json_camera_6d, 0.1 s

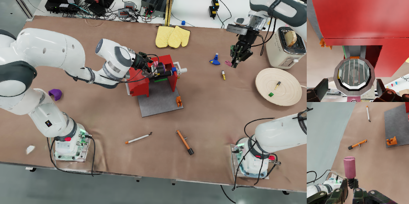R 401 -186 925, -28 87 41, -30 -48 82, 12. L 5 -192 1050, 69 15 71, -24 -87 42, 85. Camera 1110, 1 -44 -90
{"right": {"position": [0.401, -0.186, 0.925], "rotation": [-0.911, -0.113, -0.396, -0.298, -0.483, 0.823], "gripper": 0.012}, "left": {"position": [0.005, -0.192, 1.050], "rotation": [-0.679, 0.463, 0.570, -0.243, -0.874, 0.421], "gripper": 0.085}}

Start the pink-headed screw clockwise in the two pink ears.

{"right": {"position": [0.401, -0.186, 0.925], "rotation": [-0.912, -0.111, -0.395, -0.298, -0.483, 0.823], "gripper": 0.000}, "left": {"position": [-0.022, -0.191, 1.035], "rotation": [-0.662, 0.499, 0.560, -0.253, -0.851, 0.460], "gripper": 0.045}}
